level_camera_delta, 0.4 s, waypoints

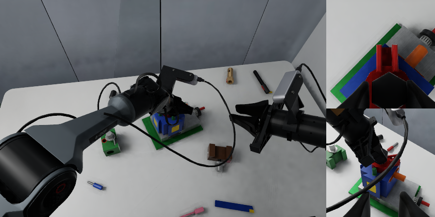R 178 454 288, -74 43 52, 57 -1 82, 26. L 16 564 390, 19 85 48, 93 -1 -36, 34. Camera 710, 0 83 55, 100 0 0

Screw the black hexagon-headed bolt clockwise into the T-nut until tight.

R500500500500500500501 L503496502501500500490
